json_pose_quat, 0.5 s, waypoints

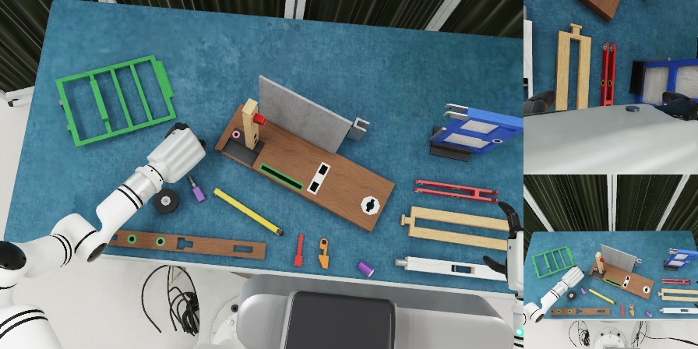R 335 -416 195, 51 30 -81, 84 2 54, 103, tips -7 43 132, -7 162 139, -15 90 84, -33 89 79, -52 94 76. L 472 217 61, 44 16 -88, 61 -77 17, 14, tips -7 74 133, -5 113 140, 6 84 87, 23 85 82, 42 91 79. Camera 202 15 1118, 21 2 -98, 10 -99 0
{"right": {"position": [0.335, -0.416, 0.195], "rotation": [0.094, 0.635, 0.707, 0.296], "gripper": 0.103, "thumb": [-0.007, 0.043, 0.132], "index": [-0.007, 0.162, 0.139], "middle": [-0.015, 0.090, 0.084], "ring": [-0.033, 0.089, 0.079], "little": [-0.052, 0.094, 0.076]}, "left": {"position": [0.472, 0.217, 0.061], "rotation": [0.002, 0.909, 0.339, 0.242], "gripper": 0.014, "thumb": [-0.007, 0.074, 0.133], "index": [-0.005, 0.113, 0.140], "middle": [0.006, 0.084, 0.087], "ring": [0.023, 0.085, 0.082], "little": [0.042, 0.091, 0.079]}}

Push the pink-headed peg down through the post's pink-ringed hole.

{"right": {"gripper": 0.102}, "left": {"position": [0.497, 0.178, 0.086], "rotation": [0.144, 0.870, 0.472, 0.014], "gripper": 0.000}}
